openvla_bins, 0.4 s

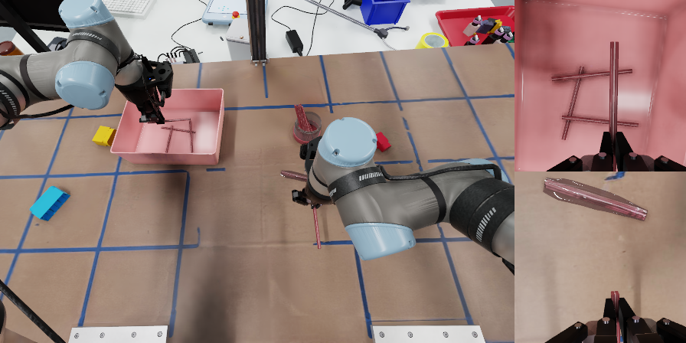R 150 85 630, 6 41 91, 100 -5 -4, 6. L -286 -151 705, 6 41 91, 6 91 -42, 6. Camera 704, -5 -41 -91

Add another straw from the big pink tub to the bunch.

128 128 128 128 128 128 10 173 189 98 123 97 58 0
